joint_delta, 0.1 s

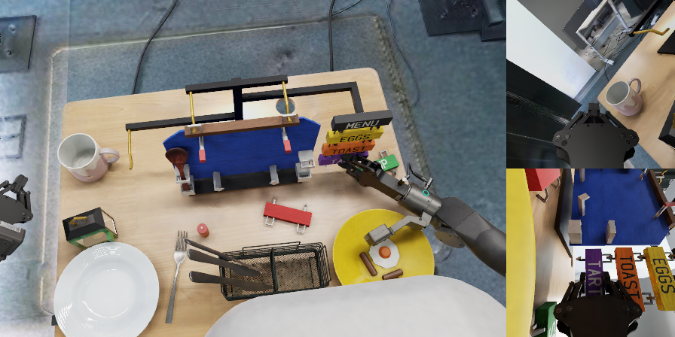R joints 7 46 -47 -64 -66 -26 -53, 407 -201 73, 65 76 1, -1 0 100, 30. L joints 14 95 48 -95 -19 -41 37, 402 422 203, 92 -34 -18, -36 -62 -70, 0. Camera 96 43 912, 36 -5 -93, -13 -99 0

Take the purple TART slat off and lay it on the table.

R499499500497500502503470
